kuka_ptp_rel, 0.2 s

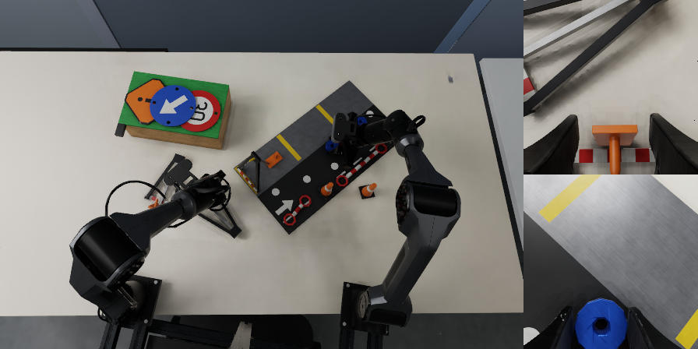R joints -2 128 -86 36 53 -108, 441 -221 18, 7 52 -85, 99 -14 0, 39. L joints -35 109 -55 32 47 -111, 281 162 32, 28 30 -91, 73 -68 0, 54. Camera 43 -14 970, 30 0 -95, 4 -100 1

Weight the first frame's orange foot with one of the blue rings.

R: PTP_REL {A1 0.49, A2 -1.35, A3 -0.98, A4 -0.84, A5 1.76, A6 1.54}
R: GRIP(0.0)
L: GRIP(54.4)
